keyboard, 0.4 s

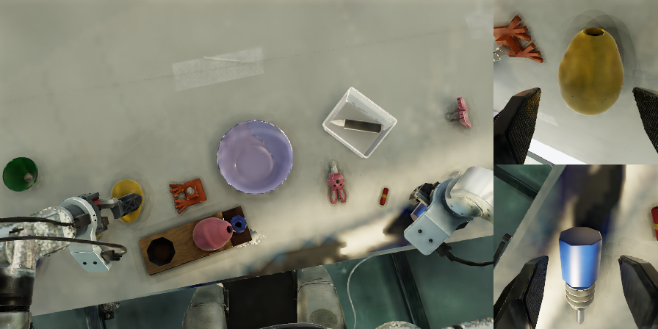R 310 784 92, -3 100 -4, -73 1 68, 55. L -216 771 105, 36 84 40, -92 40 -2, 68. Camera 822, 0 98 22, 100 0 0

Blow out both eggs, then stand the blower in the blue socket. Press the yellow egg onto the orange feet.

R> f16 x1 L> d4 f11 w4 x1
